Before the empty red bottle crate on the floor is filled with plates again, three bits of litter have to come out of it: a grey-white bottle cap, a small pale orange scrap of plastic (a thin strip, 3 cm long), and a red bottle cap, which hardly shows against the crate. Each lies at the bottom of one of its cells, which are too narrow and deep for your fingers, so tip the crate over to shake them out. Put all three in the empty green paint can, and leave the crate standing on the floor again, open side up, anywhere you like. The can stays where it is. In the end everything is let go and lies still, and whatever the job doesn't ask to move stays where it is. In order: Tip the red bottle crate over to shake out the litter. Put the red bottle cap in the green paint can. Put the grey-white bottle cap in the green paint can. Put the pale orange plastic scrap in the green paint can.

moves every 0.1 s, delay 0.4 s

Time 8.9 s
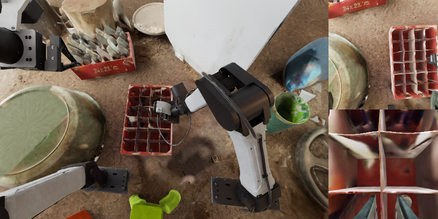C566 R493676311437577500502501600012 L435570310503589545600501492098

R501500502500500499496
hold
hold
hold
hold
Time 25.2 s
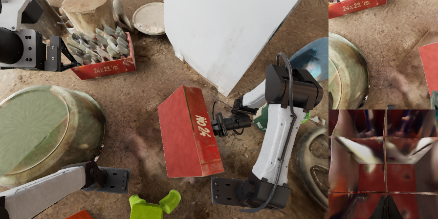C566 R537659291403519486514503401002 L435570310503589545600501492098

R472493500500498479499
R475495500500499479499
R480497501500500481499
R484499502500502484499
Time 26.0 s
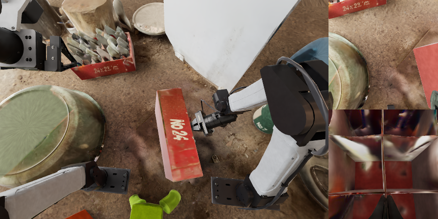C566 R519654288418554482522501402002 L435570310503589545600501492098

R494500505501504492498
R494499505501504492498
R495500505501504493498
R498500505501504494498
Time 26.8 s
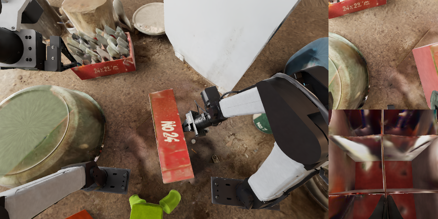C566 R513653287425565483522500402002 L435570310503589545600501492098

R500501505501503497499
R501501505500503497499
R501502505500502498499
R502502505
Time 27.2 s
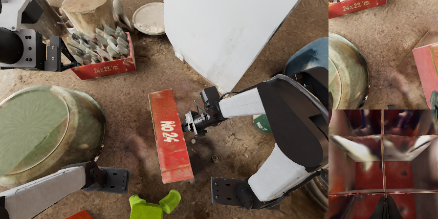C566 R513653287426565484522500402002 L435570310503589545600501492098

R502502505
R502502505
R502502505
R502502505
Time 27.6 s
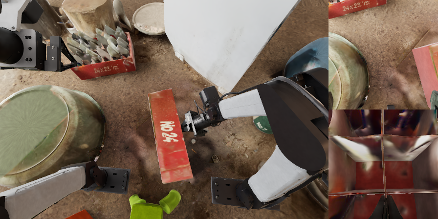C566 R512653287426566484521500402002 L435570310503589545600501492098

R492495503501501500499
R482489501503501501499
R466476502505500501499
R454464505507498502499
R452455507507496504499
R453447510507495508499
R462442513507492511499
R468437516506490514499
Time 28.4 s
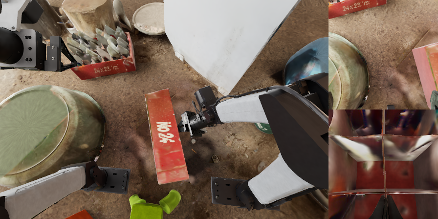C566 R508651286431571487520501402002 L435570310503589545600501492098

R472434516506487516499
R472434516507485518499
R470435517509481519499
R467435518510479520499
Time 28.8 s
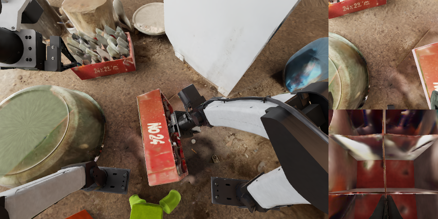C566 R502648285442580487521500402002 L435570310503589545600501492098

R464440519511481524499
R460443521512477525499
R459442522511472524499
R459443519511475525499
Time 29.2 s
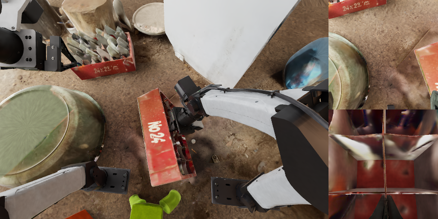C566 R504643285452585480524491403002 L435570310503589545600501492098

R459448519511473525499
R460450520511470523499
R461452522511467521499
R462456523512466521499
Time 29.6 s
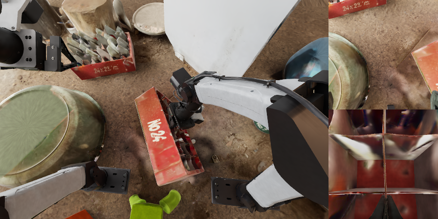C566 R505640288460588474535489407002 L435570310503589545600501492098

R463458524513465521499
R464459524513465520499
R466461523512466520499
R467463523512466519499
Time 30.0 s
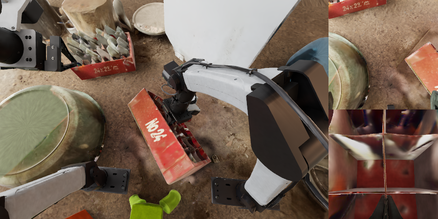C566 R503638291473590466556486418002 L435570310503589545600501492098

R469464523512466518499
R470465523512466517499
R471466524512466517499
R472467525512466517499
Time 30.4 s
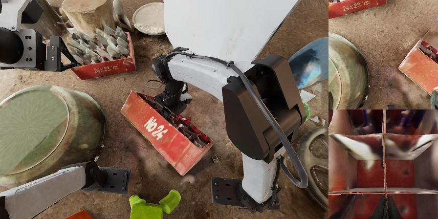C566 R500637296486592464575487435002 L435570310503589545600501492098

R474468526513466516499
R475468526514466516499
R475467527514466515499
R475467528514466515499
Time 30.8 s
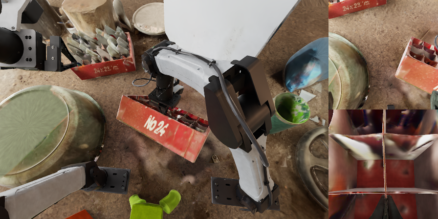C566 R498636301496594467588487453002 L435570310503589545600501492098

R475467530515466514499
R475467531516465514499
R475465533517465514499
R475464534517465514499
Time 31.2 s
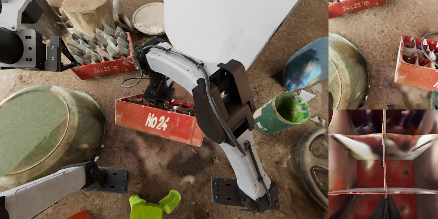C566 R495637308504597475597490478002 L435570310503589545600501492098

R474463536519465514499
R473463538520465515499
R471461541521465515499
R470458543522465515499
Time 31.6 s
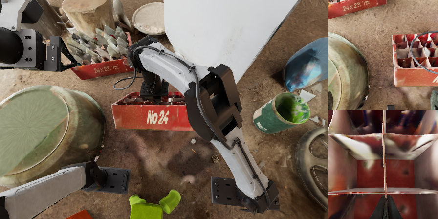C566 R491638314507598483600493498002 L435570310503589545600501492098

R468456545523465516499
R467453546524465516499
R466453546524465517499
R465452547525465517499
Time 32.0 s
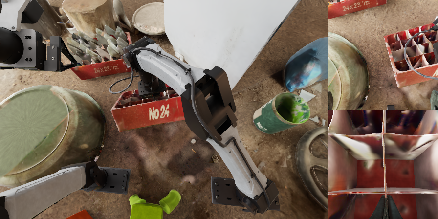C566 R488641321506600495597496523002 L435570310503589545600501492098

R466457547525466517499
R469462544523468516499
R474473538520471513499
R476479534518473512499
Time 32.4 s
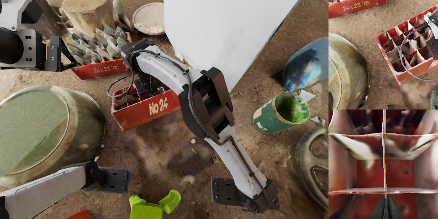C566 R483643328499600506591498542002 L435570310503589545600501492098

R481485529515478512499
R485484524513481511499
R491479517510485510499
R493478513510486510499
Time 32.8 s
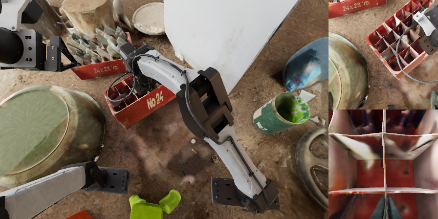C566 R476648336489598518580498560002 L435570310503589545600501492098

R498486507508487509499
R502494503506488507499
R503497501506488507499
R504500500505488507499
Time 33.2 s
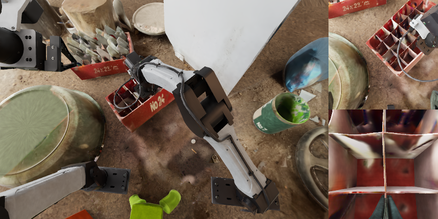C566 R477657336486597519576498565002 L435570310503589545600501492098

R506503499505488507499
R506505499506488507499
R506507499506488507499
R505506500507488508499
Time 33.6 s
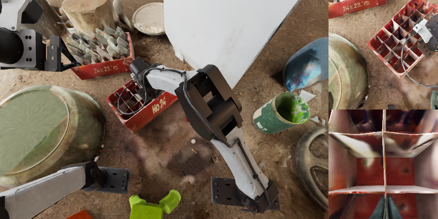C566 R480661333482596524576498565002 L435570310503589545600501492098

R505504501507489508499
R505502500506489507499
R505499499505489506499
R507502498503490505499
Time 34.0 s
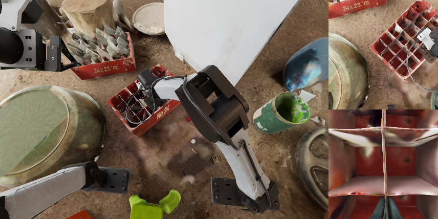C566 R485670328481595524575499566002 L435570310503589545600501492098

R508504498502491504499
R509507497501491503499
R510508497500491502499
R510509496499491501499
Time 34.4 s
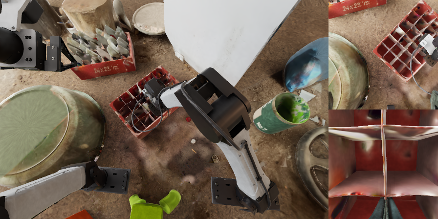C566 R488675325477593528574498567002 L435570310503589545600501492098

R510510496498491501499
R510510496498491500499
R511511496498491500499
R511511496497491500499
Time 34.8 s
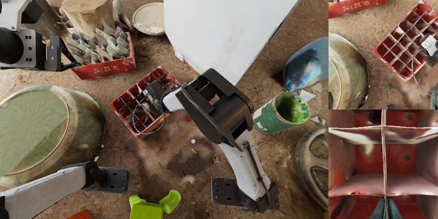C566 R488675325474591532574498567002 L435570310503589545600501492098

R511511496497491499525
R511511496497491499525
R507508498498491500515
R498502502500489502500
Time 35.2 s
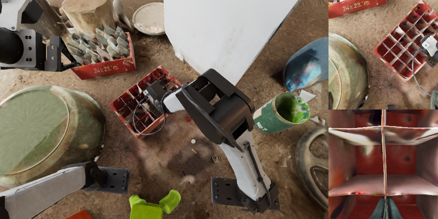C566 R488675325473590533574498567002 L435570310503589545600501492098

R495500501500489502500
R495500501501490501500
R497493499501492500500
R500487497501494500500
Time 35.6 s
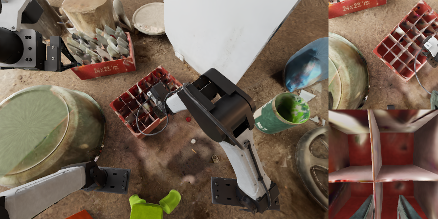C566 R492678324475592530575499566026 L435570310503589545600501492098

R506472493500496499500
R512456488499497498500
R515443486499498497500
R513438489
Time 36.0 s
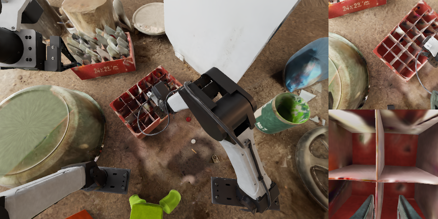C566 R492678323472592528571500571026 L435570310503589545600501492098

R506453497503499501500
R500467503505499502500
R499481504504499501500
R499485502503499501500
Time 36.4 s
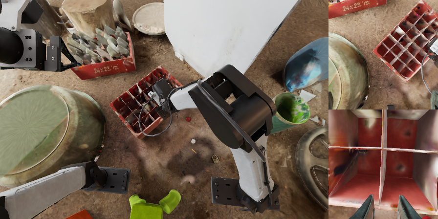C566 R497667317476595521569501572026 L435570310503589545600501492098

R499485502503499501500
R499485502503499501500
R498485503503499501500
R498488503
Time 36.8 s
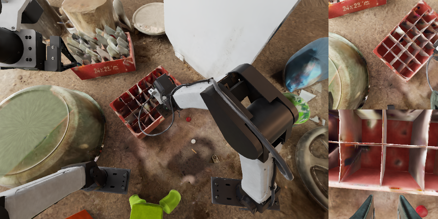C566 R498663317475594523569501572026 L435570310503589545600501492098

R499494502
hold
hold
hold
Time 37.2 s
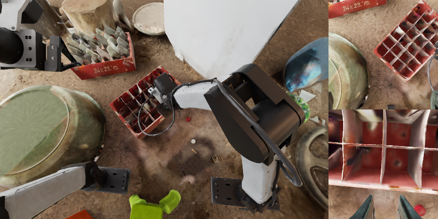C566 R497660318474594524569500573026 L435570310503589545600501492098

R503501500499504500500
R506503500498508500500
R511505500496515500507
R516506499495522500507
R519507500494526500507
R520508500493528500500
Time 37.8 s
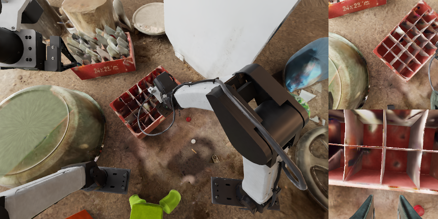C566 R497659318474593524569500572026 L435570310503589545600501492098

R520507501494529500506
R520507501494530500500
R521509500493530500505
R521509501493530500500
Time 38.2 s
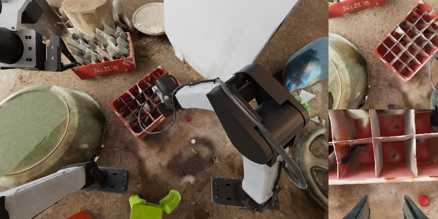C566 R501661317479595523580503560035 L435570310503589545600501492098

R521510500493530500505
R520511500494530500500
R520512500494530499506
R521514498493530499500
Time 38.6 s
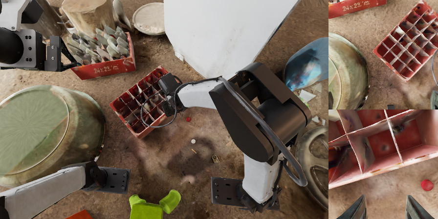C566 R506662316485596522593506537042 L435570310503589545600501492098

R522515498492530499505
R522517498492530499500
R521518499492530498505
R520519499492530498500
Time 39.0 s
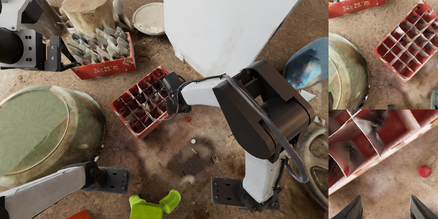C566 R512663316490598519599509507049 L435570310503589545600501492098

R519519500492530498500
R518517503494530499500
R517516504494530499500
R517517503493530499500
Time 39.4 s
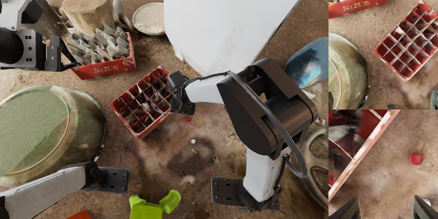C566 R518664315494599515598508483055 L435570310503589545600501492098

R517520503493529499500
R516522502493529500500
R514529501493527500500
R511533500494524500500
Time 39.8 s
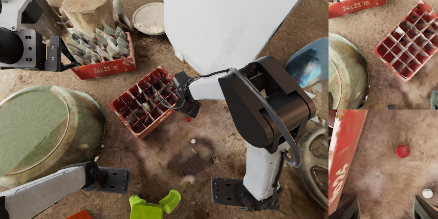C566 R523667314498600509590505457055 L435570310503589545600501492098

R508534499494520500500
R503525501496514501500
R500522504499509501500
R497521506500506501500
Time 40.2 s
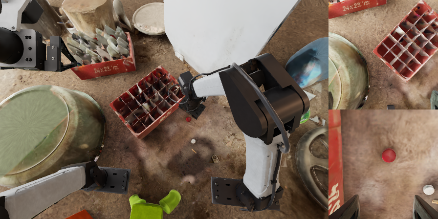C566 R529671314501600503576501435055 L435570310503589545600501492098

R498522504499504501500
R499522502498504500500
R499521502499503501500
R498520503500503501500
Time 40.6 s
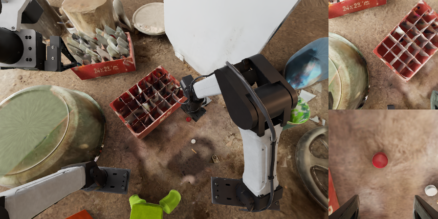C566 R531677313501600499568498427055 L435570310503589545600501492098

R499520502499503501500
R500520500498503500500
R500518500498503500500
R499514502
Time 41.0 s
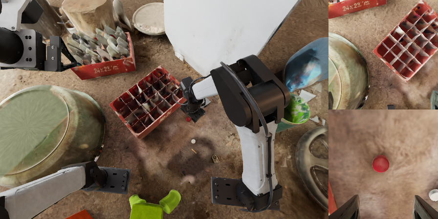C566 R531680314501600499567499426055 L435570310503589545600501492098

R498511503
R498511504
R500509501
R500506500
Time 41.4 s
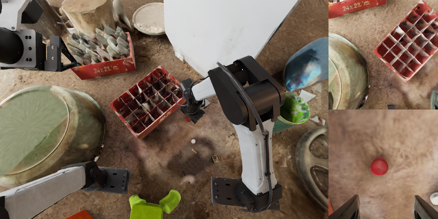C566 R531683313502600498567498426055 L435570310503589545600501492098

R500502501
hold
hold
hold
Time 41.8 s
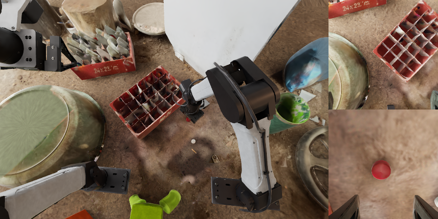C566 R531685314501600498566498425055 L435570310503589545600501492098

hold
hold
R499509502
R497518505
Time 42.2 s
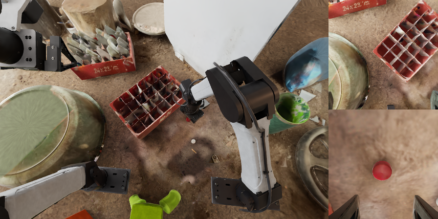C566 R531686314501600498565498424055 L435570310503589545600501492098

R497524505
R497525504
R497521503
R497517502
R498513500
R499511499
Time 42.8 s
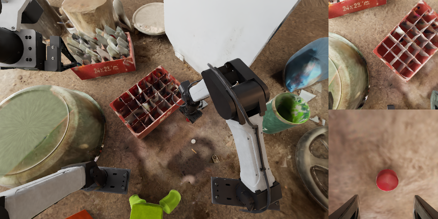C566 R530692316501600498565498424055 L435570310503589545600501492098

R499508499
R499506499
R499503500
R499502499
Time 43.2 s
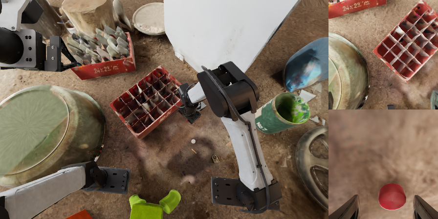C566 R530698317501600498565498424055 L435570310503589545600501492098

R499502499500499500495
R499502498500499500495
R499502498500499500490
R500502497499499499490
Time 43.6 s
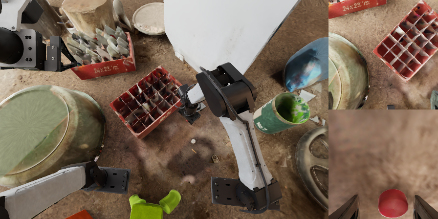C566 R529700317501600498565498424055 L435570310503589545600501492098

R500501496499500499490
R501501496499500499490
R502501496499500499490
R502501496499500499490
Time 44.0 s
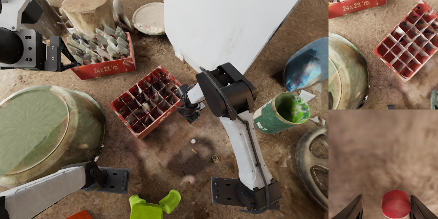C566 R529700317500600499565499424045 L435570310503589545600501492098

R502501496499500499491
R502501497499500499495
R502501497
R502501498
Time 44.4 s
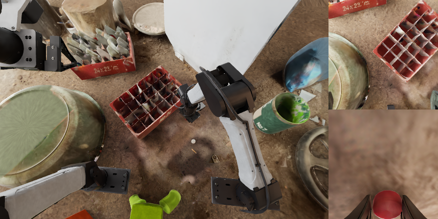C566 R529700318500600499565499424028 L435570310503589545600501492098

R502501498
R502492498500500499505
R502484498
R510471496
R518458497503499498500
R525455505508498498500
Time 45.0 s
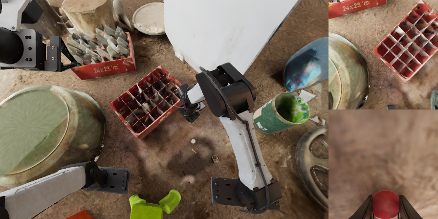C566 R529700318500600499565499424026 L435570310503589545600501492098

R531457512511497498500
R537464510511496497500
R528473509509496497500
R529475509509495496500
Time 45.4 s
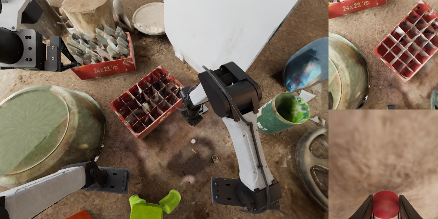C566 R534696310503600493565493424026 L435570310503589545600501492098

R531475510510495496500
R538473507511494496500
R531475510510495496500
R531475509509494496500
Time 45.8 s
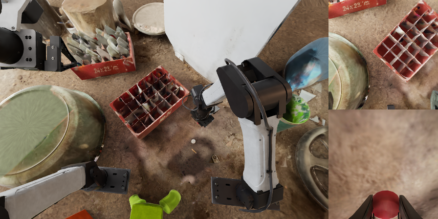C566 R545689308506600497564494424026 L435570310503589545600501492098

R533474509510494496500
R539472506511494495500
R532475508510495495500
R531474508509494495500
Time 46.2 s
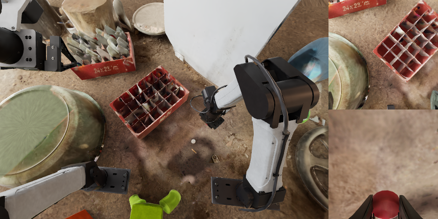C566 R556685306510599502565495424026 L435570310503589545600501492098

R533472507509494495500
R539468506509494494500
R532472508509494495500
R538465506510493494500
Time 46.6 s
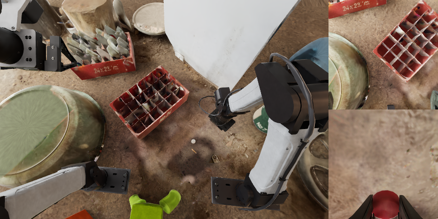C566 R566681303513599507566496425026 L435570310503589545600501492098

R547457502510493493500
R557447500511493491500
R558444500511492491500
R556445495509490491500
